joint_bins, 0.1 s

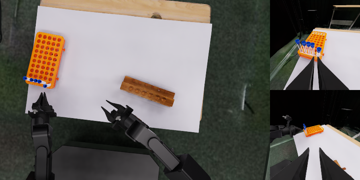R joints -34 33 45 -107 -51 9 36, 443 -17 219, 48 81 -34, 86 -51 0, 27. L joints 0 -2 1 108 -2 10 -40, 451 260 111, 91 19 -38, 20 -98 -1, 8. Camera 469 -128 1507, 4 1 -100, 12 -99 0

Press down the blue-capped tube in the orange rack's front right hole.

128 128 128 128 128 128 128 71 128 128 128 128 128 128 128 22
